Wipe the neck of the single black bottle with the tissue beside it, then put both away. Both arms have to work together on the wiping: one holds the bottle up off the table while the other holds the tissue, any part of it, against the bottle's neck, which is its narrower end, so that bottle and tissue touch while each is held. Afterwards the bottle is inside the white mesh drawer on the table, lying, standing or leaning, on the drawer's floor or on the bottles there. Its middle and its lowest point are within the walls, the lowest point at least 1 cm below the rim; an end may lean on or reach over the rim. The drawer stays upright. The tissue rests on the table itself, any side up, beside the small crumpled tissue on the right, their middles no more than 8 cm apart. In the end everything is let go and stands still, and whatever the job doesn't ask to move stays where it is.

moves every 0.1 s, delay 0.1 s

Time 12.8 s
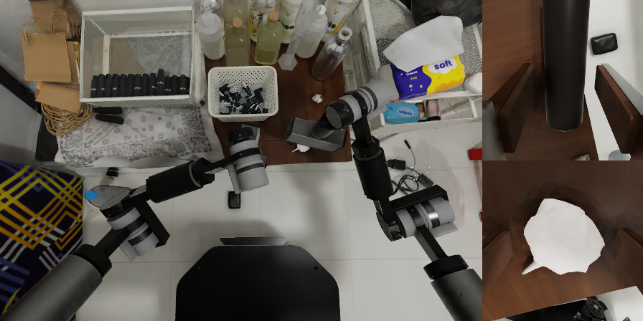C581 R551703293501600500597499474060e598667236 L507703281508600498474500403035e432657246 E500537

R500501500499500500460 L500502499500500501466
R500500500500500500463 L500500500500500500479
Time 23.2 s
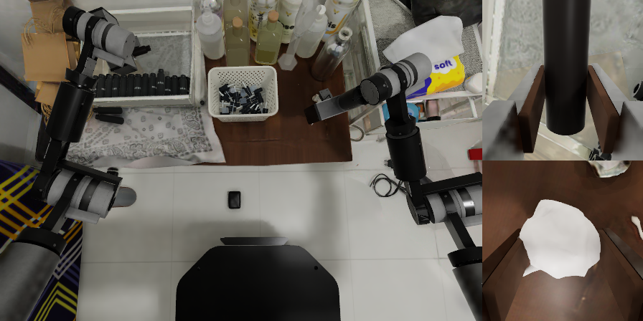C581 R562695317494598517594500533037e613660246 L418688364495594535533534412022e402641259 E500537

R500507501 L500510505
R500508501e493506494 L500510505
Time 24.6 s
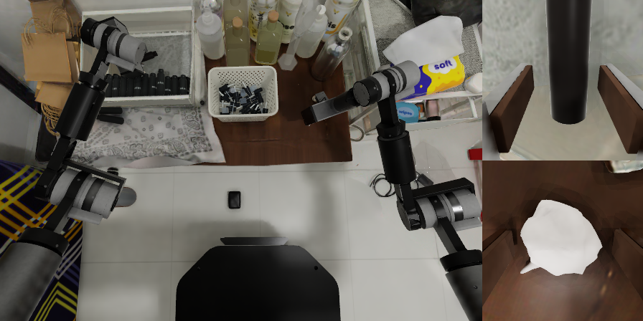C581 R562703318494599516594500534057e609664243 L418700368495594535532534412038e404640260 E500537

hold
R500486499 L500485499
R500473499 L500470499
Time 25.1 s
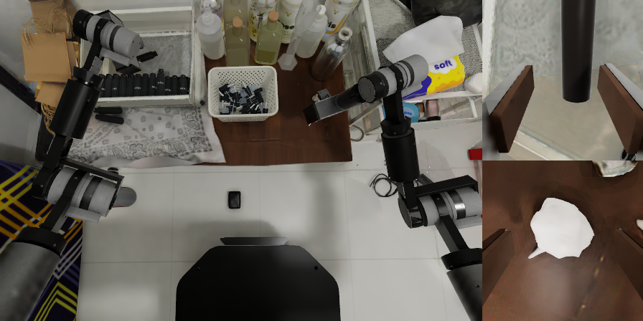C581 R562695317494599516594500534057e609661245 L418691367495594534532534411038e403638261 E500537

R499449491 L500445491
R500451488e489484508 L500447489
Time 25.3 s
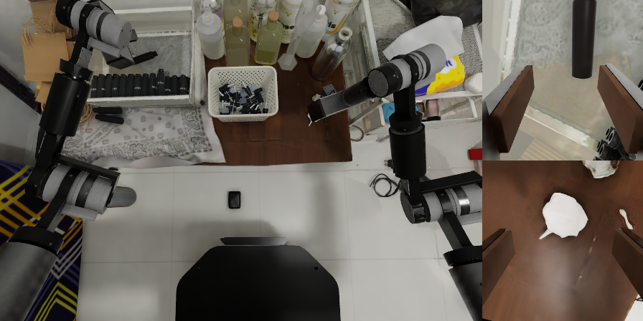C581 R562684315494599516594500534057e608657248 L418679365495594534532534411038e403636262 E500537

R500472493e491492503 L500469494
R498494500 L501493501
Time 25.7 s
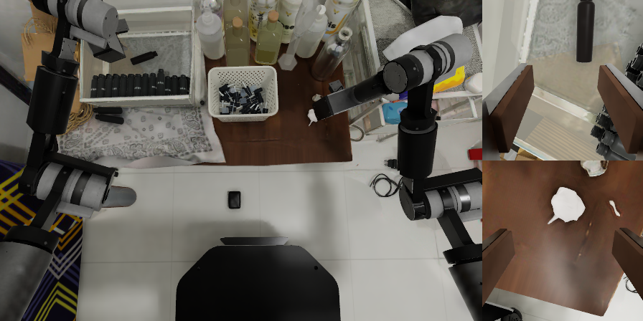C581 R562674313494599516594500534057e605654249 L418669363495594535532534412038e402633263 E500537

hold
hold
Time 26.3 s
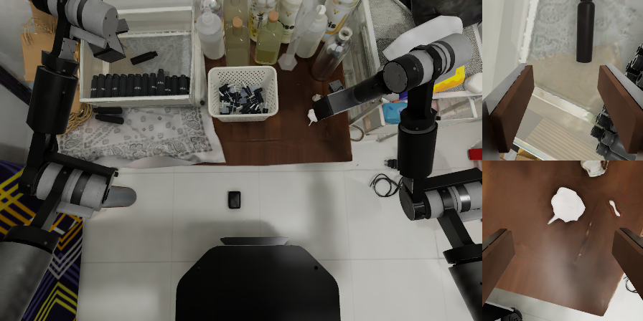C581 R562674313494599516594500534057e605654249 L418669363495594535532534412038e402633263 E500537

hold
hold
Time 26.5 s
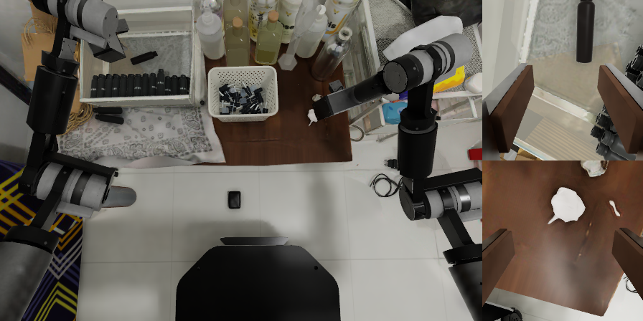C581 R562674313494599516594500534057e605654249 L418669363495594535532534412038e402633263 E500537

hold
hold
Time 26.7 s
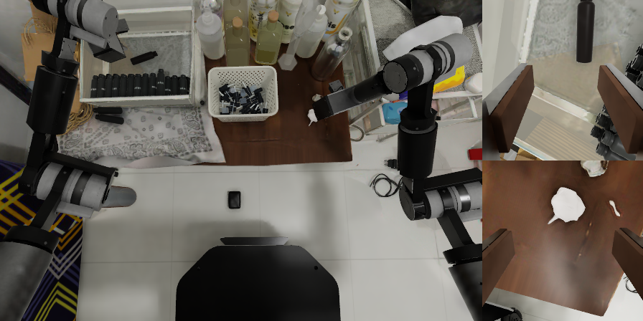C581 R562674313494599516594500534057e605654249 L418669363495594535532534412038e402633263 E500537

done
